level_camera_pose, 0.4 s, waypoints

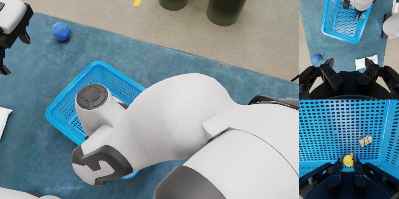R -139 860 239, -5 100 -5, 78 0 -62, 25. L -319 555 374, -1 100 2, -34 1 -94, 85. Camera 892, 0 91 42, 100 0 0
R465715310495600495578500438025 L420639343499600502466501406085

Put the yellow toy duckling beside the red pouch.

R469699310495600495578500438000
